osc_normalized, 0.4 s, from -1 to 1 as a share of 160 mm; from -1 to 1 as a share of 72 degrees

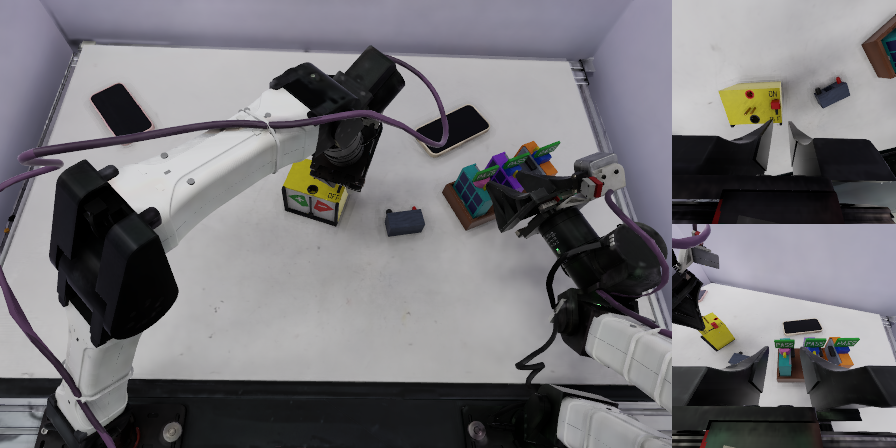R 341 -272 155, 92 40 1, 40 -92 -3, 52. L 359 -21 118, 38 -16 -91, -36 -93 1, 27. Camera -2 8 698, 44 -3 -90, 0 -100 3

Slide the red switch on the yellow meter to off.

[0.000, 0.000, 0.000, 0.000, 0.000, 0.000, -0.09, 0.008, 0.009, 0.000, -0.002, -0.002, 0.001, 0.44]
